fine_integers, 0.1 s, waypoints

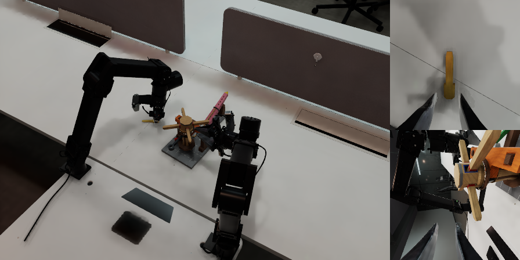R 235 -70 196, -1 98 -18, 0 -18 -98, 24. L 349 194 26, -9 14 -99, 86 51 0, 32. Camera -491 -472 1125, 58 33 -74, 50 -86 0
23508,-6972,19648,-17522,-29,78,2366,34947,19395,2550,-14748,-26024,-1176,3229

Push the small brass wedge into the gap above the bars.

23528,-6904,19645,-17511,45,-31,2416,35059,19531,1451,-14862,-25987,-1257,3300
